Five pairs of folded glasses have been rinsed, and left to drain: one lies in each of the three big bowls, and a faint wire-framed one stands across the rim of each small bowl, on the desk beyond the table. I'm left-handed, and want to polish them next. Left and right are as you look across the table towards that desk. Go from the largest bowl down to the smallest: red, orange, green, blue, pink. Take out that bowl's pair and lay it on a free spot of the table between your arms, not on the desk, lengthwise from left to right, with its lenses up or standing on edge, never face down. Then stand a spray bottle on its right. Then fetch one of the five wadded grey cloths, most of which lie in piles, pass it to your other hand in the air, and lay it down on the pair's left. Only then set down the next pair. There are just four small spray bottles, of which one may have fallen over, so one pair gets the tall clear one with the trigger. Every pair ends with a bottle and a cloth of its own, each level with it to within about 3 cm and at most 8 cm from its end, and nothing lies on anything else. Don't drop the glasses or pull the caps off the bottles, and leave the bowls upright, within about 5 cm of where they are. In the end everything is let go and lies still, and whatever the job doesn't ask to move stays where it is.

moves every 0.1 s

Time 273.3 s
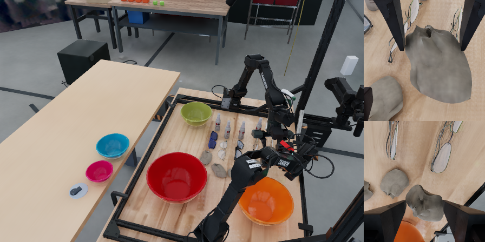C540 R607725467498591459600501497056 L608714448503554584600502495079

hold
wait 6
L501504504
L502508509
L503509512
L503507512
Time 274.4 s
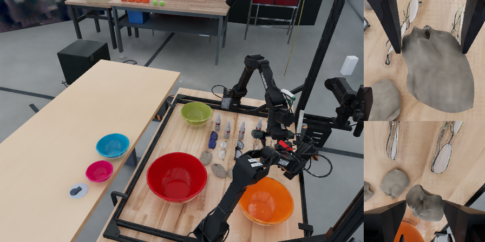C540 R606725467498591459600501497056 L608717452503554584600502495079

L502508511
L502508512
L502507513
L502506512
L502506510
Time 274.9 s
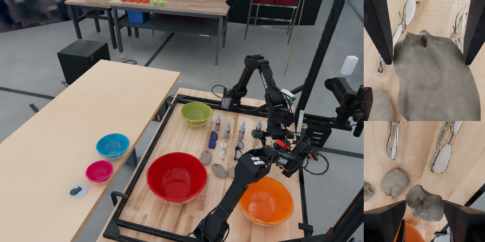C540 R606725467498591459600501497056 L609721457503555584600502495079

L501506509
L500504507
L500503505
L501501503501500500494
L501500501501500500494
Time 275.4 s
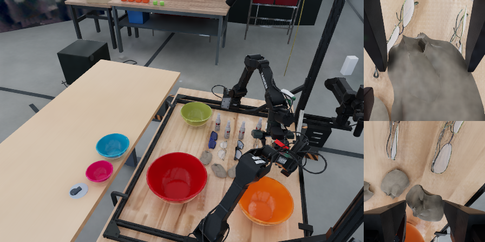C540 R606725467498591459600501497056 L609723460503554584600501495076

L500500500500500500488
L499501499500500500488
L499500500500500500488
L500500500500500500488
L500500500500500500488
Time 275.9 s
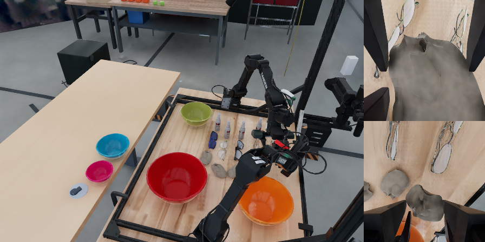C540 R606725467498591459600501497056 L609723460503554584600502495058

L500499500500500500488
L500499500500500500488
L500500500500500500488
L500500500500500500494
L500500500500500500494
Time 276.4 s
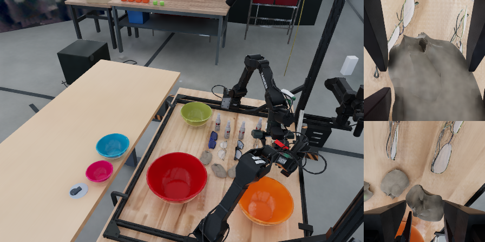C540 R606725467498591459600501497056 L609723460503554584600502495056

R501500500500500500518 L500500500500500500494
R500500500501500500518 L500500500500500500504
R500499499500500500513
hold
hold
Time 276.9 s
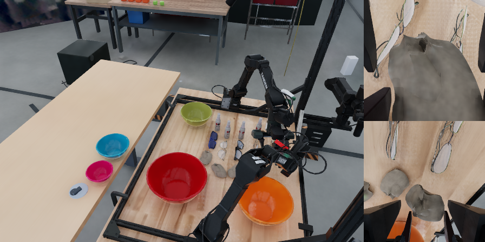C540 R606725467498591459600501497072 L609723460503554584600502495056

hold
hold
R500495503 L500502497499501500500
R500488505 L501504494498503500500
R500485506 L501505493498504500500
R500486505 L502505492498504501500
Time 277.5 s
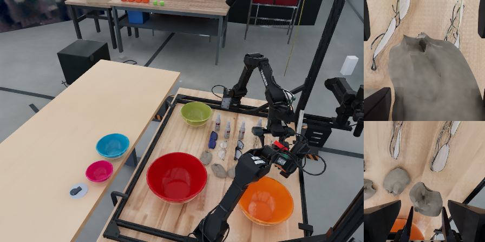C540 R607721469498591459600501497072 L609724458506556583600502492056

R500486505 L501505492498504501500
R500486506 L501505492497504501500
R500488505 L501505493497503501500
R500488504 L502504494498503500500
R500487504 L501506494498504500500
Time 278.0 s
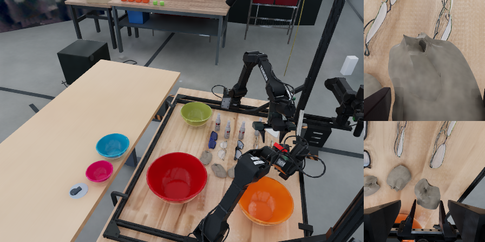C540 R607715471498591459600501497072 L610726454510560580599502486056

R500486504 L500507495498504500500
R500486504 L501508495498504501500
R500485504 L501508495497504501500
R499484504 L501507495497504501500
R500487503 L500507495498503501500
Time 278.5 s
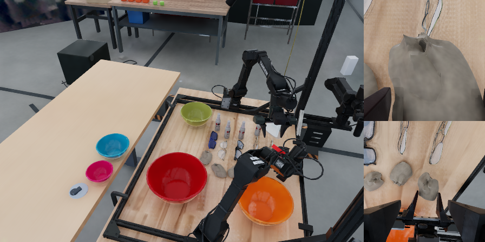C540 R607707473498591459600501497072 L610730452515563576598502479056

R500488502 L500507497498503500500
R500487502 L500508498498504500500
R499484502 L501509498498504501500
R500484502 L501509498498504501500
R500485502 L500509497497504501500
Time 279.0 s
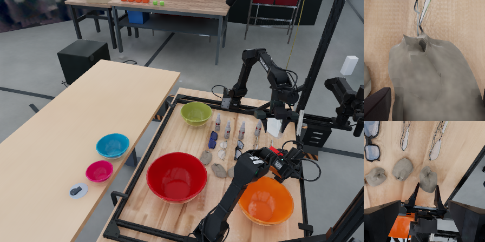C540 R607701474498591459600501497072 L611734450519566573596502473056

R499485501 L501509497497504500500
R500488501 L500507498498503500500
R500493501 L500508499
L500509500
L500507500
